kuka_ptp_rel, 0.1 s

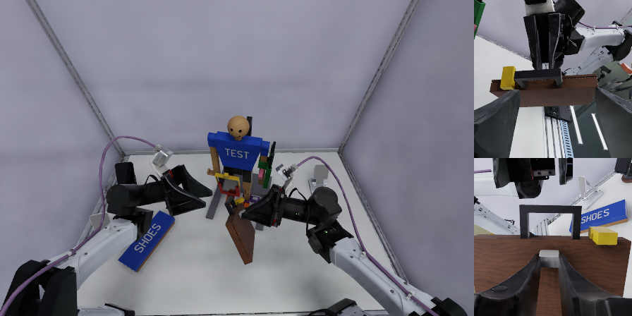R joints 22 66 39 33 -55 45, 232 -50 301, 23 97 7, 76 -13 -64, 20. L joints -15 82 47 70 69 -70, 253 66 349, 5 -97 22, -81 8 58, 77. Camera -79 -18 836, 69 -1 -72, -2 -100 0

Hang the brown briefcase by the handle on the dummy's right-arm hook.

R: PTP_REL {A1 0.54, A2 0.44, A3 0.01, A4 1.24, A5 0.43, A6 0.63}
R: GRIP(8.0)
L: GRIP(76.5)
